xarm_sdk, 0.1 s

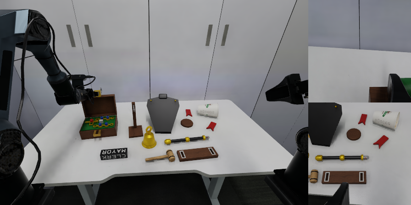R 97 -292 368, 78 9 -62, 11 -99 0, 100. L 518 342 185, 92 10 -38, 11 -99 0, 24. Camera -175 34 505, 87 -5 -48, -6 -100 0
right.set_servo_cartesian([97.1, -291.8, 367.6, -179.7, -51.5, 6.1])
right.set_gripper_position(850)
left.set_servo_cartesian([517.7, 342.1, 184.7, -179.9, -67.7, 6.4])
left.set_gripper_position(204)

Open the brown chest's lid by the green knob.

right.set_servo_cartesian([97.2, -292.0, 367.6, -179.8, -51.5, 6.2])
left.set_servo_cartesian([531.3, 342.8, 181.0, -180.4, -69.9, 6.4])
left.set_gripper_position(0)
